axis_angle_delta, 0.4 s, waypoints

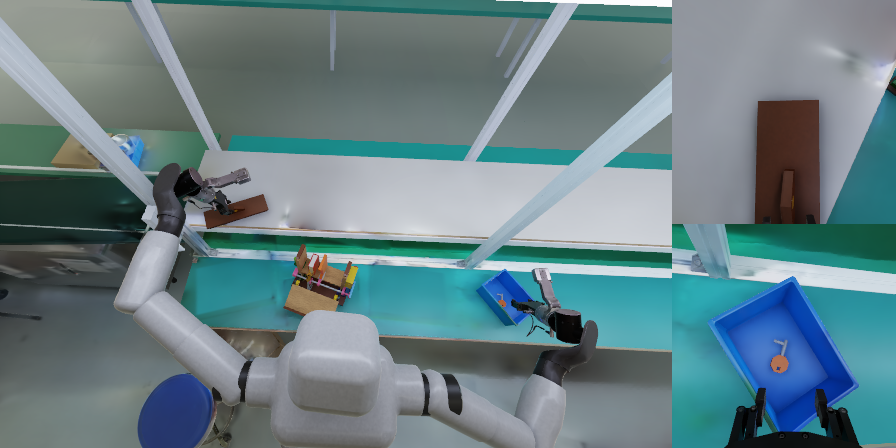R 306 -680 164, 48 -14 -86, 3 -98 18, 48. L 555 426 309, 30 -14 -94, -86 -46 -20, 34. Camera 12 8 1196, 49 1 -87, 6 -100 2

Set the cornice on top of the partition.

right position: 0.0 0.0 0.0; rotation: 0.42 0.76 -0.50 0.1; gripper: 4.8
left position: 1.1 -0.3 -3.8; rotation: 0.73 -0.18 0.66 0.2; gripper: 3.5
